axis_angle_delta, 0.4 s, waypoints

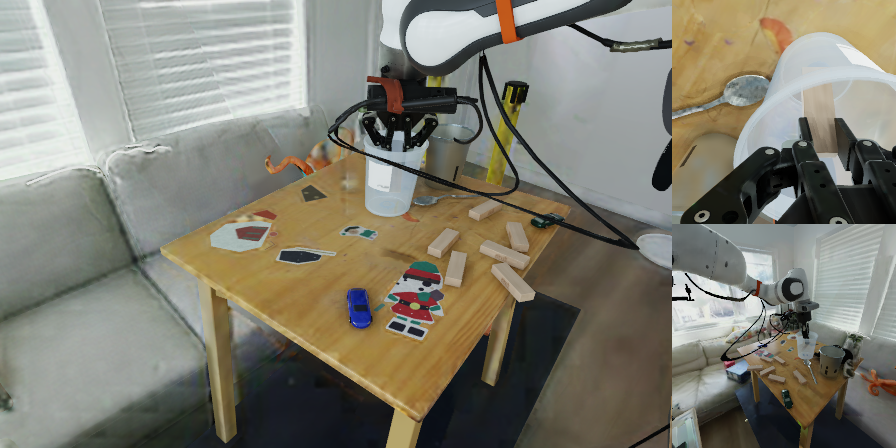R 656 -91 102, 9 -15 -98, 87 50 0, 24. Camera 323 605 420, 48 -71 -52, -83 -56 0

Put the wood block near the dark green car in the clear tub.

position: 0.1 0.0 2.0; rotation: 0.34 0.94 -0.05 0.1; gripper: 3.9
